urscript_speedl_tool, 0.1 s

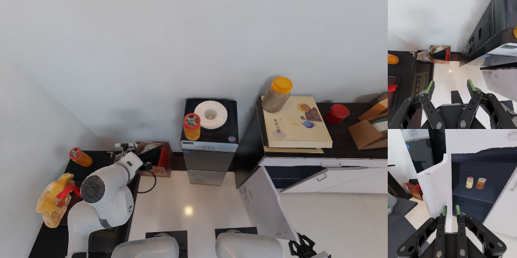R 493 1107 -10, -35 23 91, 93 -2 36, 24. L -283 758 261, 0 87 50, 100 -3 4, 86. Camera 1305, -3 86 51, 100 4 0

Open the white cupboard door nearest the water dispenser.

speedl(in_tool([-0.001, -0.032, -0.004, -0.01, 0.00, 0.02]), a=5) # right
rq_move(183) # right
speedl(in_tool([0.000, 0.000, 0.000, 0.00, 0.00, 0.00]), a=5) # left
rq_move(0) # left
